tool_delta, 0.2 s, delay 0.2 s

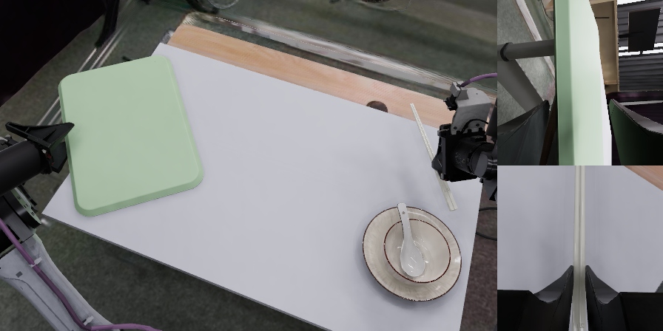R 369 743 411, -11 74 67, 99 0 16, 11. L -390 797 507, 34 14 93, 24 -97 5, 62. Camera 837, 0 88 48, 100 0 0

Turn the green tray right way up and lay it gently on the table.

R500500500500500500489 L491486505501499496501
